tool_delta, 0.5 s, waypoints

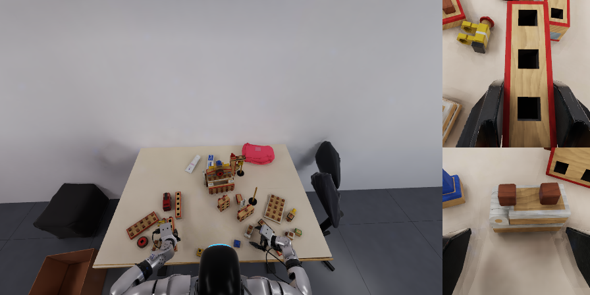R 180 983 308, -77 50 39, 48 4 88, 80. L -248 945 313, -16 67 72, 96 -8 28, 31. Camera 1004, 0 72 70, 100 -1 0

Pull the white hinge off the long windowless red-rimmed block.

R508505496498503497502 L476495512505496505469
